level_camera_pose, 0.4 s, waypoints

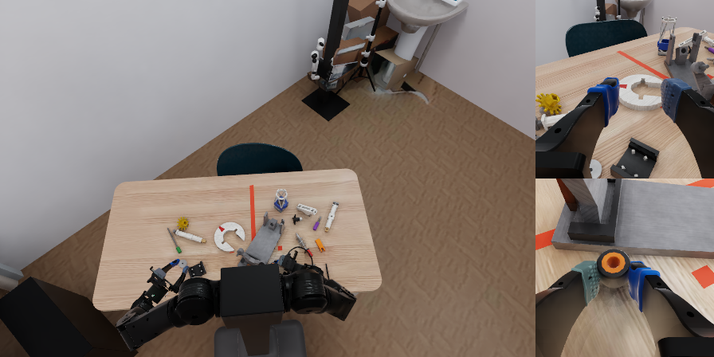R 15 1308 350, -79 50 35, 40 -1 92, 25. L -326 1160 315, 57 1 82, 82 0 -57, 37. Camera 1334, -1 86 51, 100 1 0
R504827338421550535540499592025 L418790329557501582582500443037

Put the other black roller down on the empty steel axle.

R502800338428563527514475596000 L418790329557501582582500443038
